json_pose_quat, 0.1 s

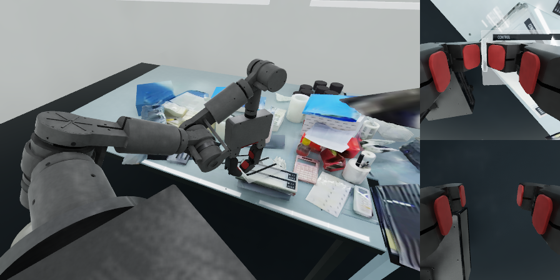R 368 -413 -127, 17 0 -98, 1 -100 0, 106. L 608 429 115, 0 0 -100, 96 -27 0, 2. Base. Head 50 39. Camera 116 47 768, 50 61 -61, 78 -63 0
{"right": {"position": [0.368, -0.413, -0.127], "rotation": [0.001, -0.996, -0.004, -0.087], "gripper": 0.106}, "left": {"position": [0.608, 0.429, 0.115], "rotation": [0.001, 0.798, 0.603, -0.002], "gripper": 0.002}, "base": [0.000, 0.000, 0.000], "head": [0.880, 0.674]}

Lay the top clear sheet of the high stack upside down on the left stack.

{"left": {"position": [0.609, 0.429, 0.124], "rotation": [0.011, 0.798, 0.602, 0.005], "gripper": 0.000}, "base": [0.000, 0.000, -0.001]}
